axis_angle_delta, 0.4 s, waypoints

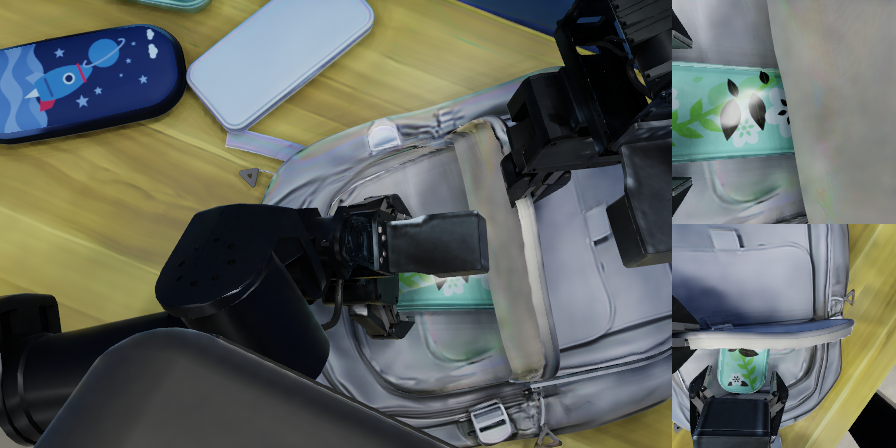R 353 -60 220, -32 6 -94, -54 81 23, 6. L 266 -4 71, 19 -40 -90, -90 -44 0, 90. Camera 156 14 914, 15 7 -99, 43 -90 0

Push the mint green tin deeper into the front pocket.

right position: 0.0 0.0 0.0; gripper: 0.0
left position: -0.3 0.7 0.1; rotation: -0.88 -0.47 -0.05 1.1; gripper: 9.6
